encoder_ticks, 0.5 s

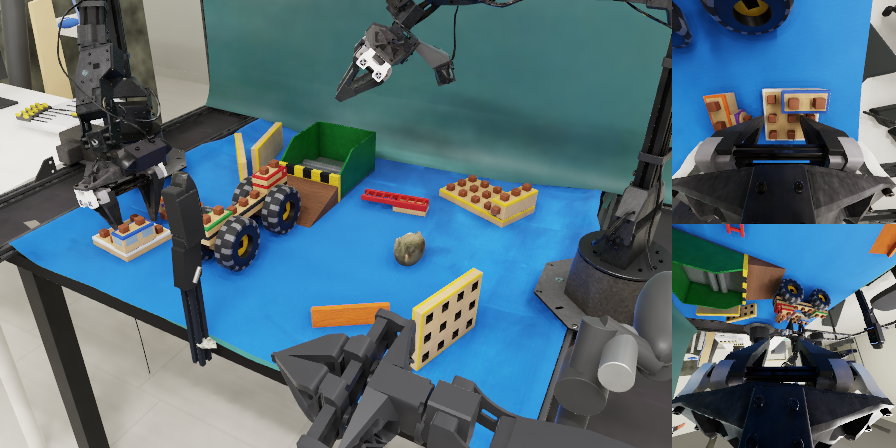R joints -16 2 5 32 58 129, 41 -8 249, -30 55 -78, -91 -41 6, 43. L joints -52 -7 55 19 33 -60, -180 283 30, -3 -25 -97, -99 13 -1, 59. Camera -777 -448 546, 75 42 -51, 49 -87 0
1865,2067,2106,2409,2709,3521,43,1460,1971,2676,2267,2421,1369,59

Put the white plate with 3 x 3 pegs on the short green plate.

1865,2067,2106,2409,2709,3521,43,1461,1969,2676,2266,2422,1368,1
